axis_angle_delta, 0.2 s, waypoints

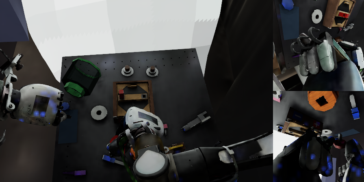R 364 76 94, 29 83 -48, -84 46 28, 25, tips 41 95 66, 43 44 72, 23 74 2, 36 73 -13, 47 71 -29. L 465 258 107, 1 15 -99, -6 -99 -15, 51, tips 34 -110 79, 31 -32 82, 25 -73 17, 41 -70 5, 56 -67 -8. Camera 160 47 690, 50 -6 -86, -13 -99 0

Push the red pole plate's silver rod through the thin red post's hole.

right position: 1.5 -1.6 1.1; rotation: 0.52 0.22 -0.82 9.8; gripper: 0.0; thumb: 0.0 0.1 0.0; index: 0.0 -0.1 0.0
left position: 0.0 0.0 0.0; rotation: 0.62 -0.52 0.59 0.1; gripper: 4.9; thumb: 0.0 0.0 0.0
